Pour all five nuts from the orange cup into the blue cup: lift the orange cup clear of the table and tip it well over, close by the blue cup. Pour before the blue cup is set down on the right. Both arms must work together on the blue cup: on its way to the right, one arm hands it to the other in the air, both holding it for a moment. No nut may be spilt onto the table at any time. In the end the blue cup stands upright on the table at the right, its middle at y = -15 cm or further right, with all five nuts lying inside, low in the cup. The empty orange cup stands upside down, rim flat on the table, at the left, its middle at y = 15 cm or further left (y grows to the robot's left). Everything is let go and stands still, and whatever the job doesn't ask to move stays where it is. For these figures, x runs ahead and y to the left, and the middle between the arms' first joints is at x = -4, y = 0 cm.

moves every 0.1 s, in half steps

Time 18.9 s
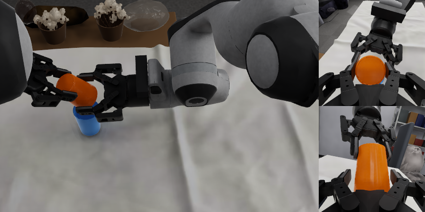C552 R452704418400504496495480598077e554608357 L449695417576559528531506405052e442576322

R550500505500502498512 L450498503495500510490
R568498504 L442504505489500523490
R556498501 L462504508491500521490
R552500499496500496500 L473510513491500519490
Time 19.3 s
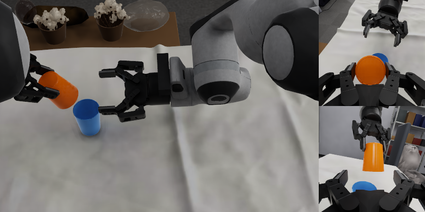C552 R464704418400505496496481598085e559604356 L439696419568569525530504405052e441576323

R554508497491500488500 L463520514489500523490
R564506499491502486500 L457522520489500525490
R568504500493502486500 L469522524489500523490
R566514494491502486500 L469530524489500525490
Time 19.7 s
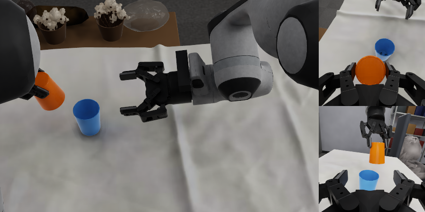C552 R477705418401514496495487599085e562600354 L432701423555581519529502404052e443579326

R560516495491502488500 L471530528489500525490
R562514495491502488500 L477532525489500523490
R566516494491502486500 L473534523489500525490
R562514495493502488500 L475534521491500525490
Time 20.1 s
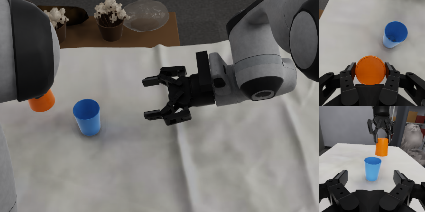C552 R490708417403522497495494600085e565596352 L426708428540591513529501404052e446584333

R550512495493500490500 L483538519495500514490
R538512496496500492500 L489540513
R530510498496500492500 L486538509
R526506499496502494500 L489528511
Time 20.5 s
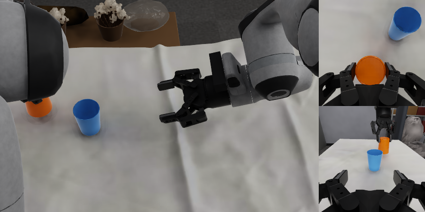C552 R498710416404527496495498600085e567594351 L424716430537592511529500404052e446589338

R522506499 L495518510500500502490
R518506499500500496500 L496516508
R514506499 L498514504
R512502501498500498500 L498512502
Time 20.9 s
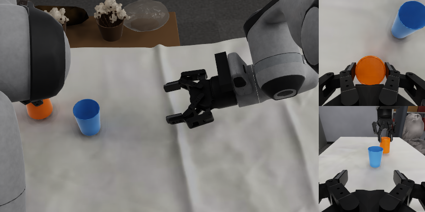C552 R501711415404529496495499600085e568594351 L424720431536593510529500404052e446592340

R512504499498502498500 L498512502
R512504499 L498514502
R512504499500500496500 L498514502
R506502502 L498506502
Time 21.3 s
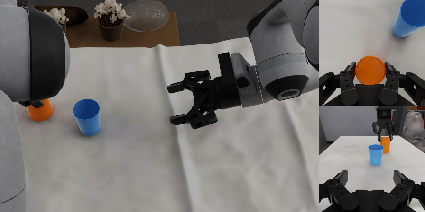C552 R503711415405531495495500600085e569593350 L423721431536593511529500404052e446593341

R504502502 L498506502
L498506502
R500504502 L498506500
L498506500
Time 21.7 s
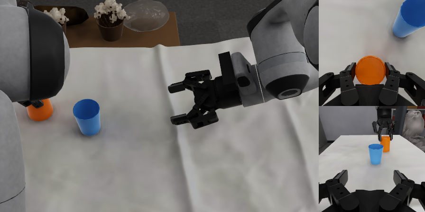C552 R504712415405531495495501600085e569593350 L423722431536593511529500404052e446593341

L498506500
L498506500
L498506500
L498506500
L498506500
L498506500
L500506500
L500506500
L498506500
L498506500500500502533
L498504500500500502533
L496494500500500502533
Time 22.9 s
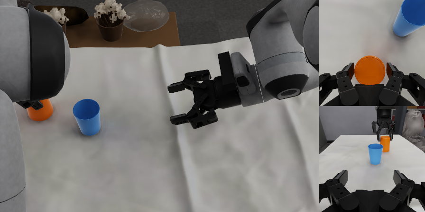C552 R503712415405531496495501600085e569593350 L423722431536593511529500404065e446593340

L496478498500500500525
L492444494500500500515
L487424487498500498506
L519438475500506494500
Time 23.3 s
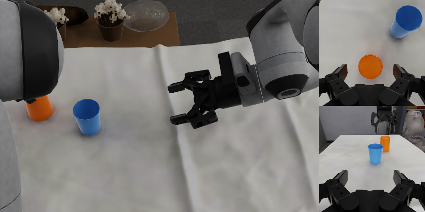C552 R503712415405531496495500600085e569593350 L422712431537592511528500404085e445588337

L550466467501512490500
L554494469502510492500
L551498475504508492500
L553494473503508490500
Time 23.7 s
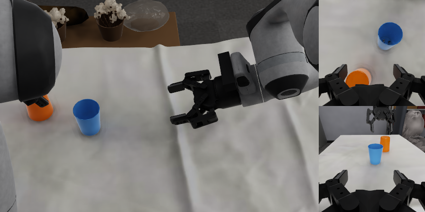C552 R503712415405531496495500600085e569593350 L433710425544589509521500402085e446584332

L559498471501508488500
L531498484502504494500
L520498491502504496500
L523498487502506496500
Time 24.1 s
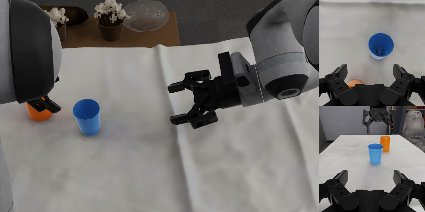C552 R503712415405531496495500600085e569593350 L440710421549587507516499401085e446582331

L533498482502504494500
L525496487502502496500
L518496491502502498500
L516496493500504498500
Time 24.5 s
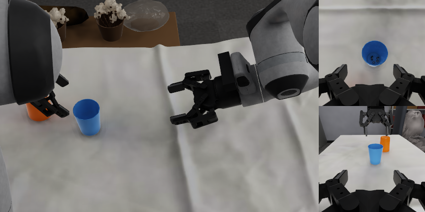C552 R503712415405531496495500600085e569593350 L446711419552585507514500401085e447581330

L510496495
L508496494500502498500
L510496491
L516496491502502496500
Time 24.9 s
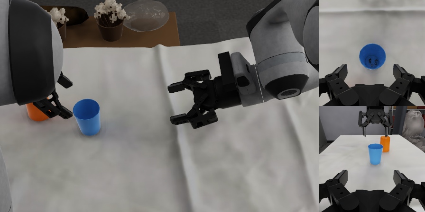C552 R503712415405531496495500600085e569593350 L448711418553585506512499401085e447581329

L514496493
L506498496
L500496498
L500494500
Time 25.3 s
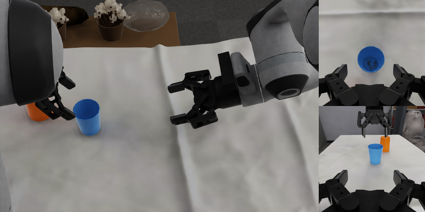C552 R503712415405531496495500600085e569593350 L449711417554584506512500401085e447581329

L500496500
L500496498
hold
hold
L500496498
L500496500
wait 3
L506510500
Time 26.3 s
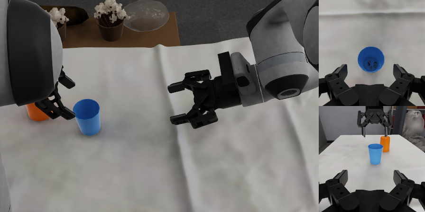C552 R503712415405531496495500600085e569593350 L449711417554584506512500401085e447581329

L514520499
L520532501
L518532503
L514526505
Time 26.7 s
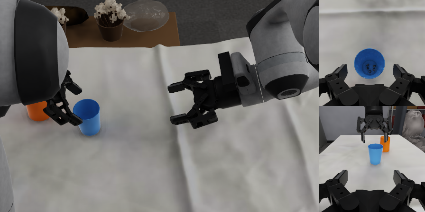C552 R503712415405531496495500600085e569593350 L453716417554584506512500401085e448583331

L512518505
L510516503
L506510502
L506510502
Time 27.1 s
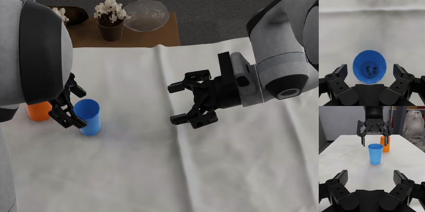C552 R503712415405531496495500600085e569593350 L455719417554584506512500401085e449584333

L506510504
L508514504
L508514504
L504508504500500498460
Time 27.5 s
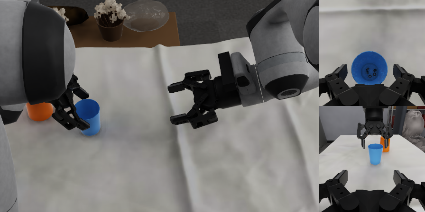C552 R503712415405531496495500600085e569593350 L456721418554584506512500401083e449585334

L502504502500500498460
L500502502500500500460
L500502500500500500460
L500500502500500500460
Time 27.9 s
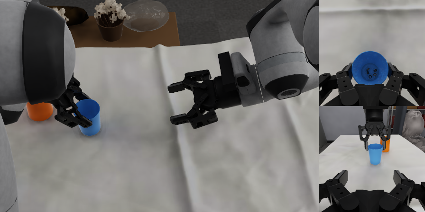C552 R503712415405531496495500600085e569593350 L456721418554584506512500401060e449586334

L500500500500500500460
L500502500500500500460
L502486500500500500460
L504472500
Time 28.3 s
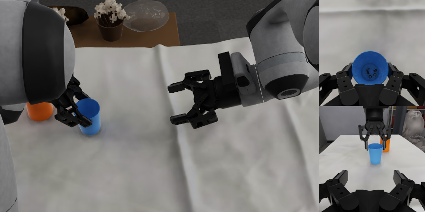C552 R503712415405531496495500600085e569593350 L456720418554584507512500401060e449585333

L520438497
L534420494
L556440493
L564474493
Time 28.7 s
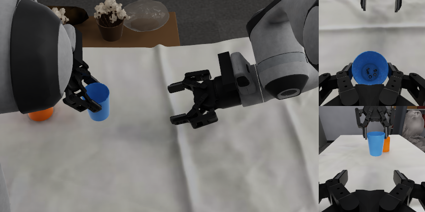C552 R503712415405531496495500600085e569593350 L465707418555583506512500401060e451578325

L562500493
L562496497
L564492497
L566496494
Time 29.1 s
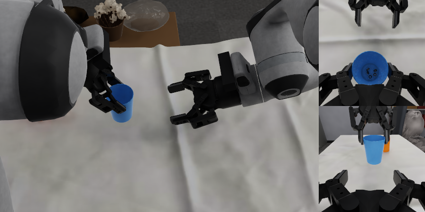C552 R503712415405531496495500600085e569593350 L479706416554584506511500401060e455577324

L558500495
L546498498
L534498498
L530498498
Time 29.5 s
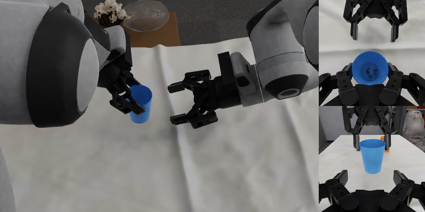C552 R503712415405531496495500600085e569593350 L488706416554584506511500401060e457577323

L526500499
L520500499
L514500499
L512500499
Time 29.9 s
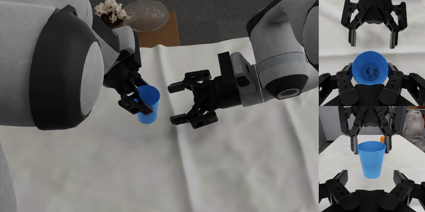C552 R503712415405531496495500600085e569593350 L492706416554584506512500401060e459577323

L514500499
L516500499
L516500501
L508500502
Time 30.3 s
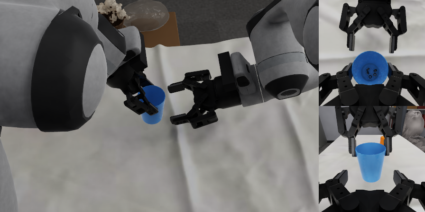C552 R503712415405531496495500600085e569593350 L495706415554584506512500401060e459577323

hold
hold
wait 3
R492504498
R482508499
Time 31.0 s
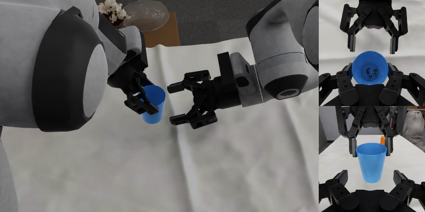C552 R503712415405531495495501600085e568594351 L495706416554584506512500401060e460577323

R470512500500502502500
R468512502
R474512501
R482508503
